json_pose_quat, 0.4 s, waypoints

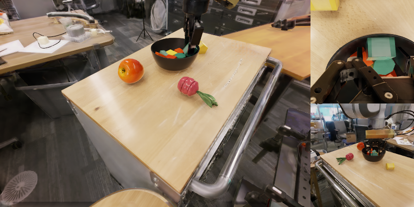R 593 -90 59, 3 0 -100, -68 73 -2, 54. Camera 352 387 299, 46 -54 -70, -78 -63 -3
{"arm": {"position": [0.593, -0.090, 0.059], "rotation": [0.015, -0.367, 0.930, -0.006], "gripper": 0.054}}

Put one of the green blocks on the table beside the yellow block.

{"arm": {"position": [0.591, -0.089, 0.060]}}
